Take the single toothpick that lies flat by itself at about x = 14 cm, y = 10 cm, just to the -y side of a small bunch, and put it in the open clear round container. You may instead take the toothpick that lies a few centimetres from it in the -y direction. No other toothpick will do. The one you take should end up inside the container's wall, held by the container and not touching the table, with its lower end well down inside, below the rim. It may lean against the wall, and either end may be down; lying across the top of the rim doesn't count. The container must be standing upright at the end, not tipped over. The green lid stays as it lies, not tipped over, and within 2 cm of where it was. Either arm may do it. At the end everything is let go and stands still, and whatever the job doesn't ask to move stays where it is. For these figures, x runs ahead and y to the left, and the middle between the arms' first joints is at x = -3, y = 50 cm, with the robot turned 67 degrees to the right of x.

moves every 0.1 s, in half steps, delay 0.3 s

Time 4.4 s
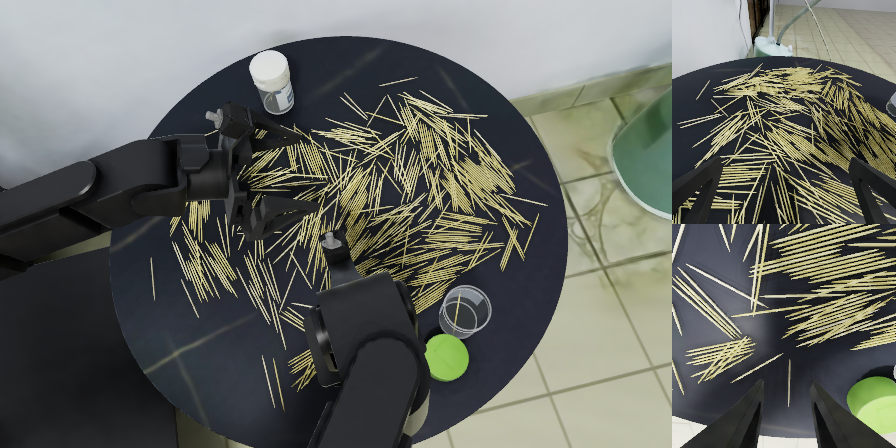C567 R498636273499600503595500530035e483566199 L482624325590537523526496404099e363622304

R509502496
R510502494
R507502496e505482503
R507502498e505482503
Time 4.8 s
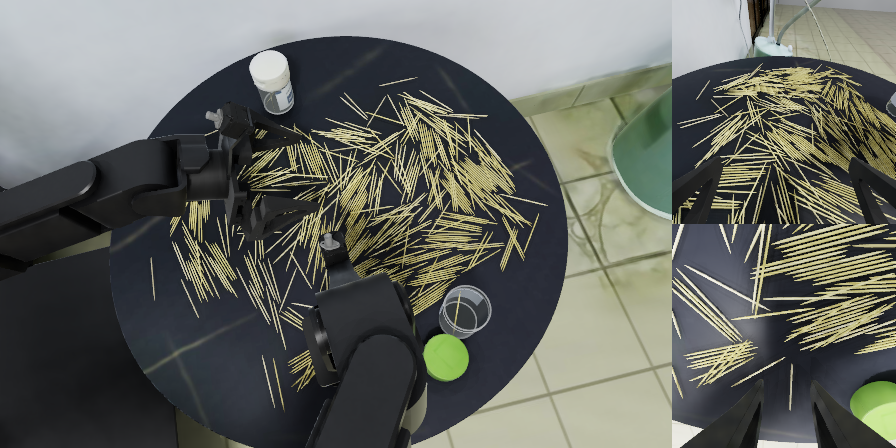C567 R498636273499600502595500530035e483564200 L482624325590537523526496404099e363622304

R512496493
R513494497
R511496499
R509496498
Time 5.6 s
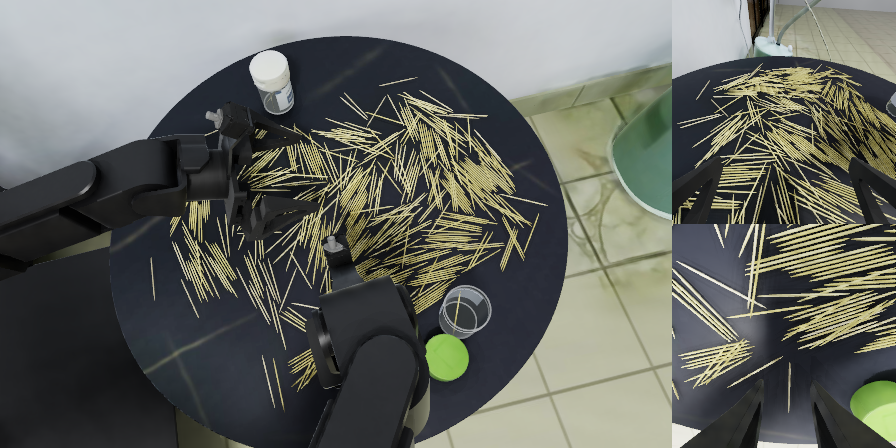C567 R499637273499600502595500530035e484562201 L482624325590537523526496404099e363622304

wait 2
R499504502500502500493
R502508501498502501493
R500510500
R499512502500502500500
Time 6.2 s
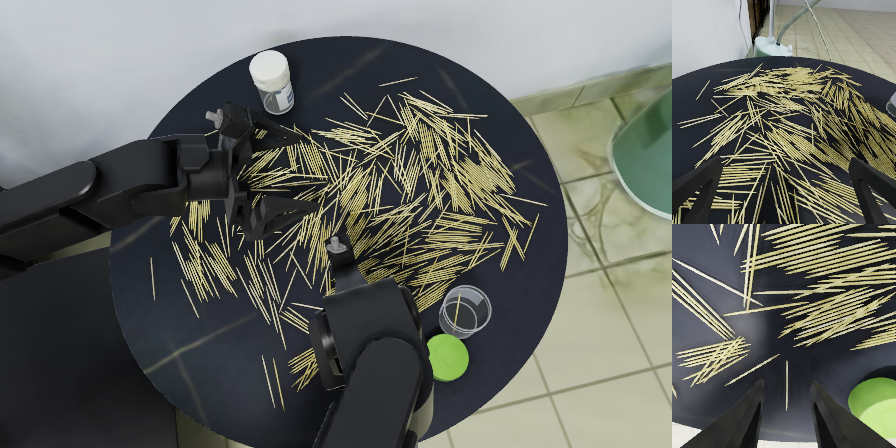C567 R499637272499600503596500529034e484562201 L482624325590537523526496404099e363622304

R494508507
R490508506
R490508506
R491508504
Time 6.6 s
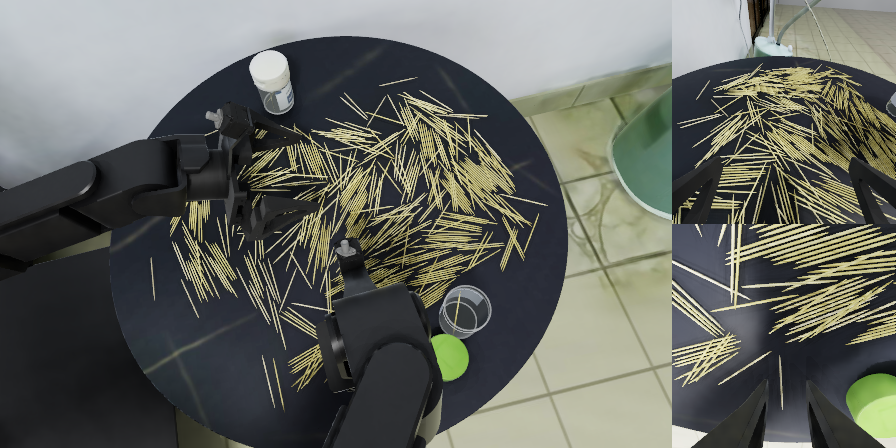C567 R501637272499600502596500527028e484562201 L482624325590537523526496404099e363622304

R491506504
R490506506
R492504506
R492504506
R490504506
R493504504
R493504502
R496504501
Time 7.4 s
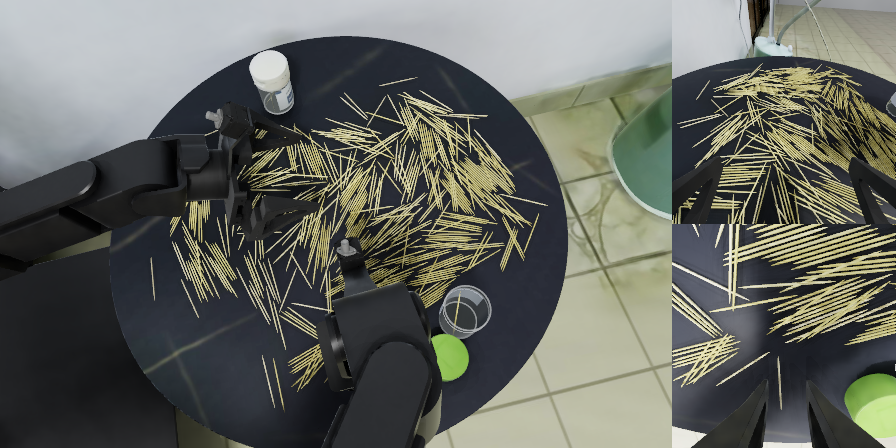C567 R501637272499600503596500527028e484562201 L482624325590537523526496404099e363622304

R496502501
hold
hold
hold
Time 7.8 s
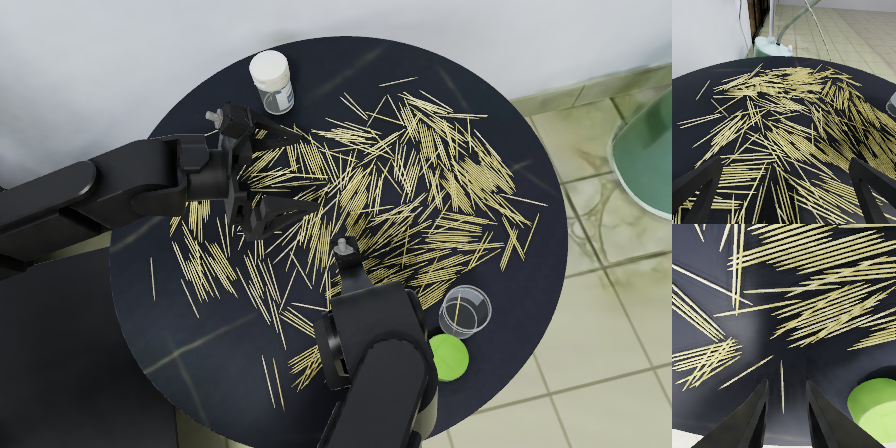C567 R500638272499600502596500527028e484562201 L482624325590537523526496404099e363622304

R498502501
R496504501500498500500
R494504500
R494504500500496500500
R495504503
R497504503
R497504503
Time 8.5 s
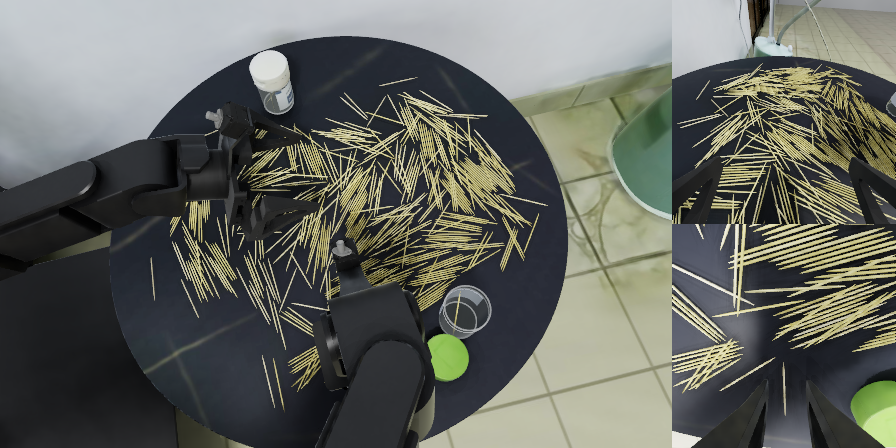C567 R500639272499600502596500527028e484562201 L482624325590537523526496404099e363622304

R498506499
R501508498
R501508498
R502508499
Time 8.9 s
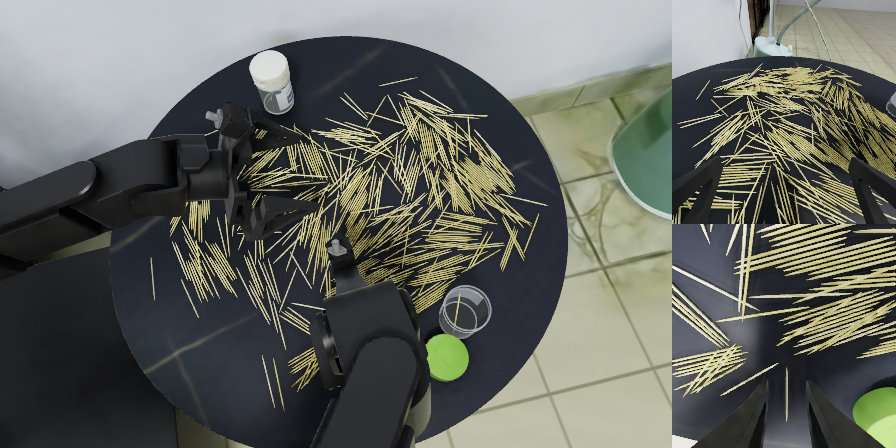C567 R499639273499600502596500529028e484563202 L482624325590537523526496404099e363622304

R502508499e502494507
R502508499
R500500500
hold
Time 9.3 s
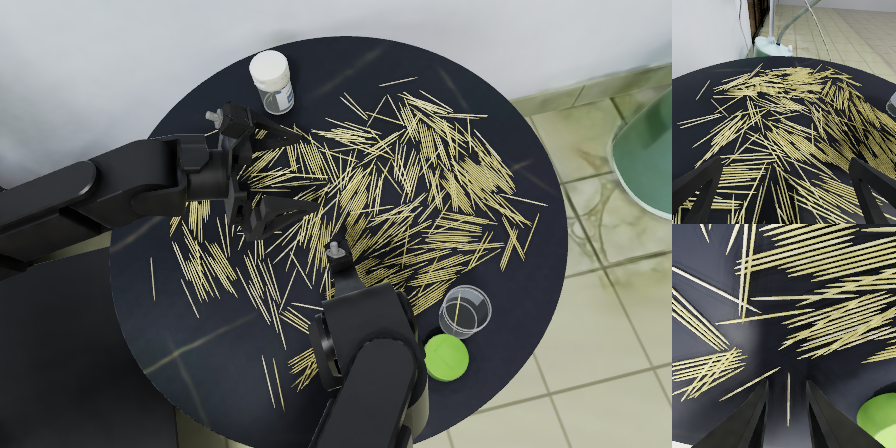C567 R499641273499600503596500530028e484563202 L482624325590537523526496404099e363622304

hold
hold
R500502500
hold
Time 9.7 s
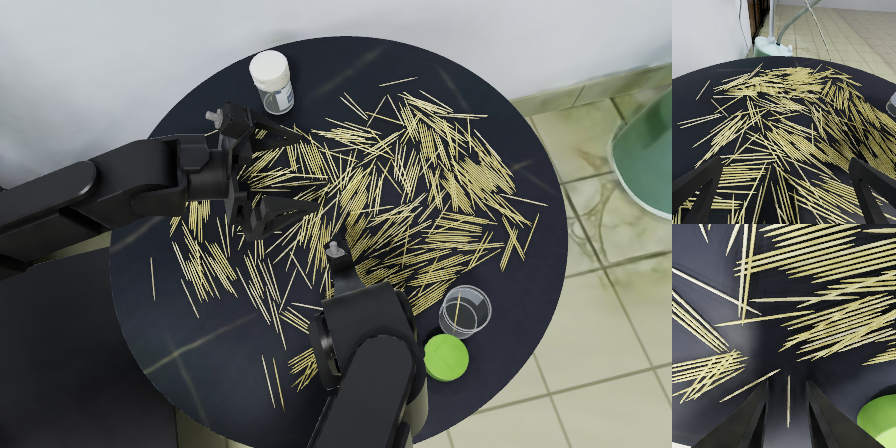C567 R499641273499600502596500530028e484562203 L482624325590537523526496404099e363622304

R500502500500498500478
R500504500500498500478
R499504498500500500484
R501502498
R501504496
R501504496
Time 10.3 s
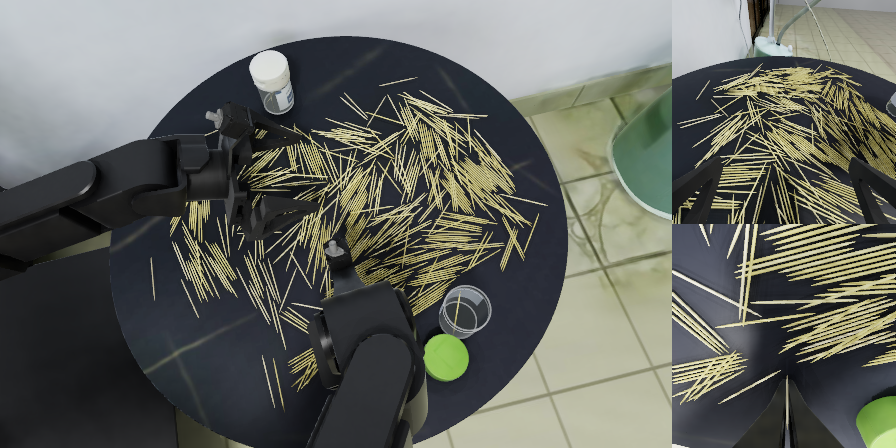C567 R498641273499600503595500530001e484562203 L482624325590537523526496404099e363622304

R501502496
R501502496
R501504496
R503504497
R501504498
R501504496
R501504498
R501502498
R501502496
R504486499509502504500
R506468500517504507500
R523446500527504509500
R540432496535504509500
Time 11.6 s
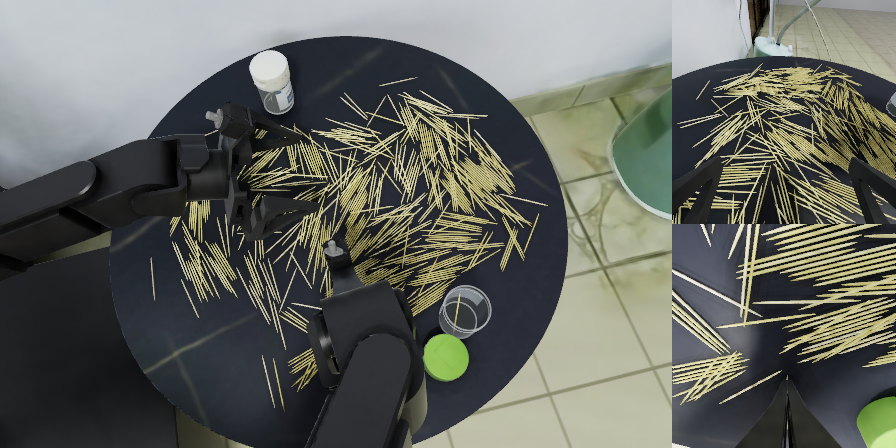C567 R498641273499600503595500530000e484562202 L482624325590537523526496404099e363622304

R559428495536506505500
R565424498536506505500
R568430501536506505500
R575438497533508507500
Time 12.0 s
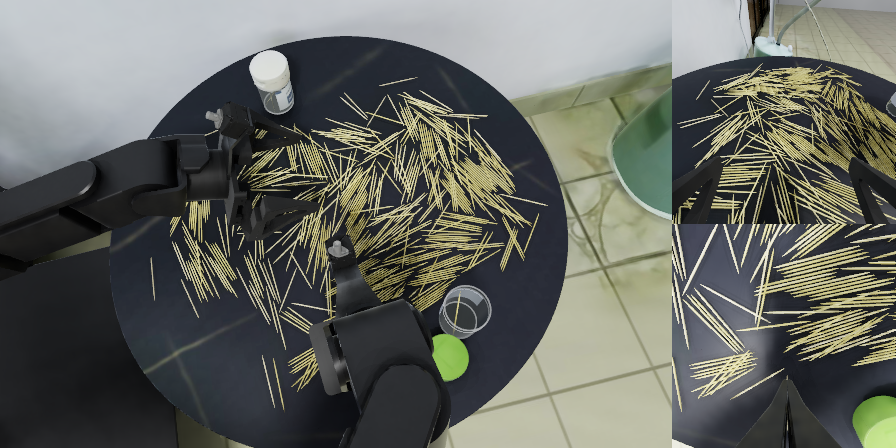C567 R498635275490597521595503531000e485561197 L482624325590537523526496404099e363622304

R584444489531510506500
R589444491532512504500e503486488
R591446493533512507500
R587446500535510509500
